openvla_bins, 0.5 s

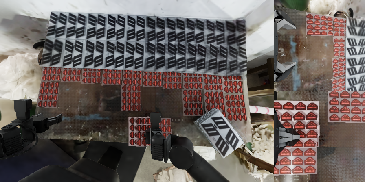R 78 227 699, -3 3 100, 100 0 3, 0. L -435 125 632, 1 -21 98, 100 4 -1, 94. Camera 751, 0 -17 -99

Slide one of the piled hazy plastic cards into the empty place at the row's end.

134 128 129 128 128 128 0 128 128 128 128 128 128 224
